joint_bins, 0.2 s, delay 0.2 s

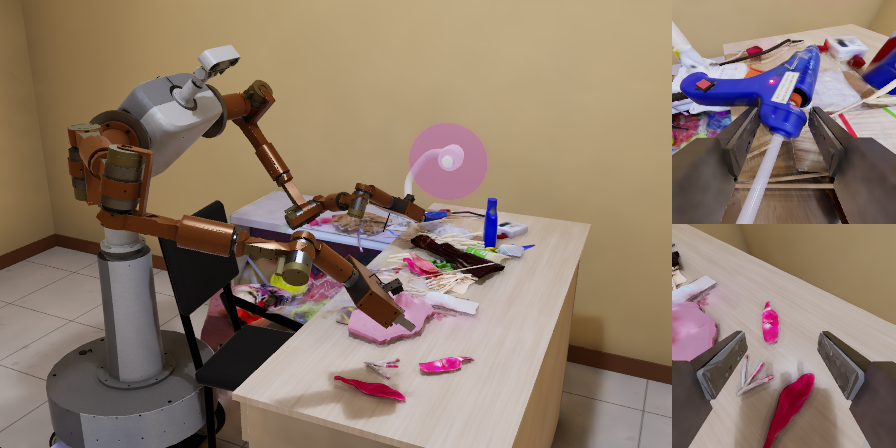R joints 46 29 -12 -61 122 35 -31, 774 -445 161, 58 45 -68, 57 -82 -6, 52. L joints 0 89 -60 -72 42 117 -82, 600 393 77, 39 76 -52, 89 -46 -1, 35. Camera 1074 -1681 824, -32 88 -34, 94 34 0

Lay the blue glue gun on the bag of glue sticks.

128 128 128 128 128 128 128 158 127 125 126 135 125 120 125 31
